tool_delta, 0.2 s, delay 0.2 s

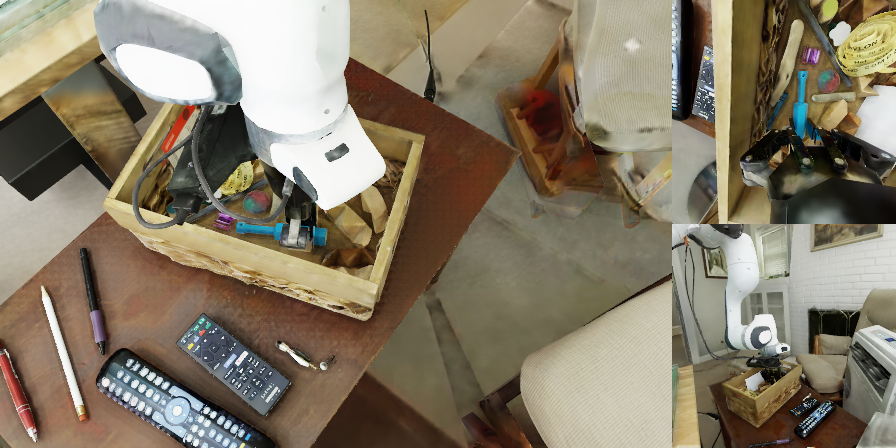R -40 514 250, -2 100 -9, 13 9 99, 24. Camera 545, -1 89 45, 100 1 0

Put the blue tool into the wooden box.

R501500496499501500515
